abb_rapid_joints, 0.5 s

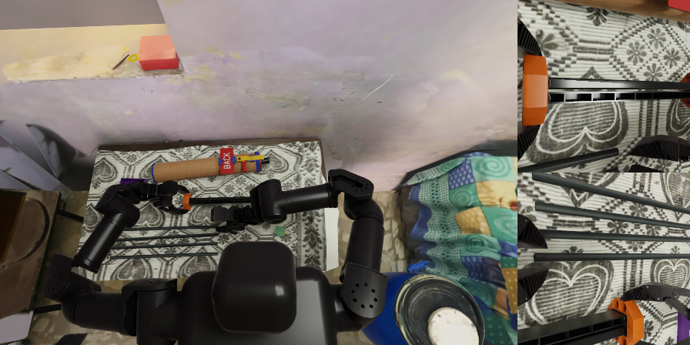R joints -75 -24 99 -117 -73 46 -8, 275 142 49, 1 62 -79, 100 -2 0, 22. L joints -15 68 -29 -102 12 10 -67, 375 279 31, -1 -56 -83, -100 2 0, 68. Camera 72 -13 1153, 35 -1 -94, -4 -100 -1
T_ROB_R: MoveAbsJ [-74.7,-23.7,98.7,-116.9,-72.8,45.6,-8.0], vmax, fine, tool0;
T_ROB_R: g_MoveTo 21.7;
T_ROB_L: MoveAbsJ [-14.5,68.1,-29.2,-102.2,12.1,9.9,-67.3], vmax, fine, tool0;
T_ROB_L: g_MoveTo 68.4;

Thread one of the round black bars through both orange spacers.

T_ROB_R: MoveAbsJ [-73.4,-21.2,99.6,-113.9,-71.4,44.5,-8.0], vmax, fine, tool0;
T_ROB_R: g_MoveTo 20.6;
T_ROB_L: g_MoveTo 51.7;
